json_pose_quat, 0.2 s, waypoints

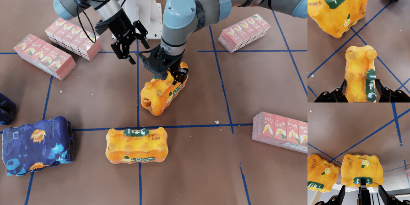R 385 7 198, 41 53 -75, -79 61 0, 87. L 449 101 148, 0 0 -100, -67 -74 0, 81. Camera 852 -4 791, -42 7 -90, 6 100 5
{"right": {"position": [0.385, 0.007, 0.198], "rotation": [0.321, -0.414, 0.838, 0.156], "gripper": 0.087}, "left": {"position": [0.449, 0.101, 0.148], "rotation": [0.002, 0.933, -0.361, 0.001], "gripper": 0.081}}

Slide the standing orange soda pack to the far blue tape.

{"left": {"position": [0.460, 0.104, 0.148], "rotation": [0.000, 0.904, -0.428, -0.002], "gripper": 0.066}}
